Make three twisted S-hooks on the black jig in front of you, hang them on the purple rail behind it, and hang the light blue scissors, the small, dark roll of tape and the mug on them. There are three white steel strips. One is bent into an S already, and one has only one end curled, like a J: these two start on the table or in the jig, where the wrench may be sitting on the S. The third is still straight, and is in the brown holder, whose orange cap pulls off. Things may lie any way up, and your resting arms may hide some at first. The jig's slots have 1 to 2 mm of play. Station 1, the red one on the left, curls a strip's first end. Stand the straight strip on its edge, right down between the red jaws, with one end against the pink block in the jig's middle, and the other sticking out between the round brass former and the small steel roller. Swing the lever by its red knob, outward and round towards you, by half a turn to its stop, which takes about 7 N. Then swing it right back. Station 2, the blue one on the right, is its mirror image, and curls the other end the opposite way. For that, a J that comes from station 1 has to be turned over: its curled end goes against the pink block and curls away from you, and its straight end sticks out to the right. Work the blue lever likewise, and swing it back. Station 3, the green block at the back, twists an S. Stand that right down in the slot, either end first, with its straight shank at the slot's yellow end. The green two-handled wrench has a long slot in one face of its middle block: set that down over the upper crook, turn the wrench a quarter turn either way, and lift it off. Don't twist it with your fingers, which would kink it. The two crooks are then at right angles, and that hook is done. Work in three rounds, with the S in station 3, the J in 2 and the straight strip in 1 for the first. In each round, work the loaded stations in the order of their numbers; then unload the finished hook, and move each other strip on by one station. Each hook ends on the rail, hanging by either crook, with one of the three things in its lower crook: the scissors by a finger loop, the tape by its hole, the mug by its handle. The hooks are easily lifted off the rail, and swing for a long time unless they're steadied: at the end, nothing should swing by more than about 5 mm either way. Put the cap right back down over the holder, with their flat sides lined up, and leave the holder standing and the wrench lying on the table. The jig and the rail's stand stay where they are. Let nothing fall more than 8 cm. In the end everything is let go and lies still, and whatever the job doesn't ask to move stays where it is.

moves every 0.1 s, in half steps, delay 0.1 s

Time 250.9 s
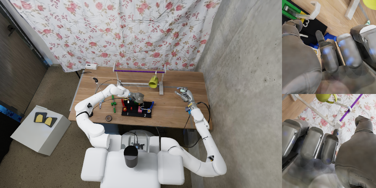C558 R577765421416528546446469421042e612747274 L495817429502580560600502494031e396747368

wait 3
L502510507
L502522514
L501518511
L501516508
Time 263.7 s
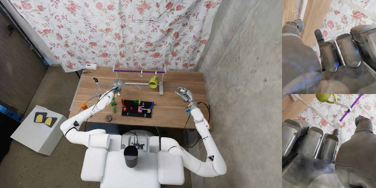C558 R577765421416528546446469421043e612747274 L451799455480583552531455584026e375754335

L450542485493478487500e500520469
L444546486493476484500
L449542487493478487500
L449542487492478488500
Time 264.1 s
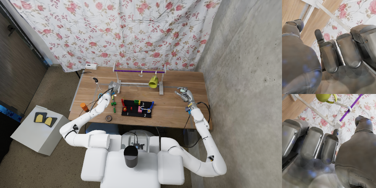C558 R577765421416528546446469421043e612747274 L440806453481587545513457589026e375757329

L445542489491476485500
L451538491494478488500
L452538489494478488500e506524477
L449544487493474484500
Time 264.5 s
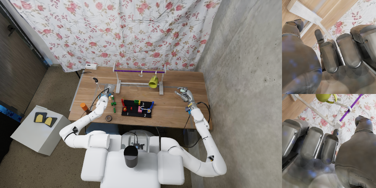C558 R577765421416528546446469421043e612747274 L430813452483591538495460592026e375759326

L455538489493478487500
L456538490493478487500
L449538493494472482500
L459532493496478486500
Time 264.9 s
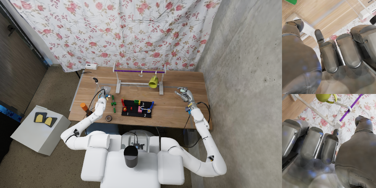C558 R577765421416528546446469421043e612747274 L421821450487594531475466591026e376763322

L461534491494478485500
L452538492492472481500
L447542493491466480500
L455538495492468481500
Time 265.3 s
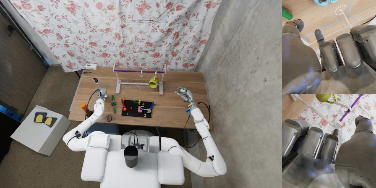C558 R577765421416528546446469421043e612747274 L411828449493597525455475586026e379767320

L474524497494480488500
L478520498494482488500
L478520498494478485500
L477518500496478486500
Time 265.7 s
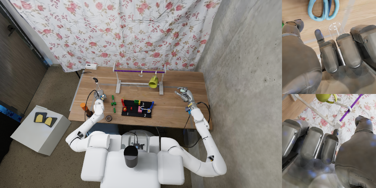C558 R577765421416528546446469421043e612747274 L405834447499598519440484578026e382772320

L490508502498488493500
L493506502496488492500
L493508502496486489500
L490510502496484489500
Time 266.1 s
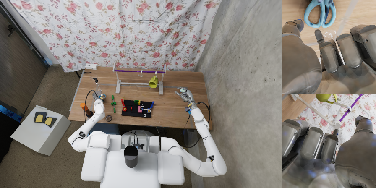C558 R577765421416528546446469421043e612747274 L402837447503599517431490572026e385775321

L490508502498484490500
L495504503498490493500
L497504503498488493500
L495506503498484490500
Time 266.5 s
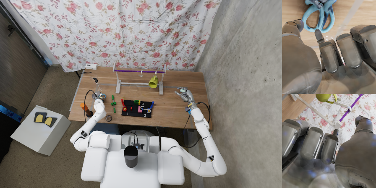C558 R577765421416528546446469421043e612747274 L400838447507599515424496565026e388777322

L500506503498490493500
hold
hold
hold
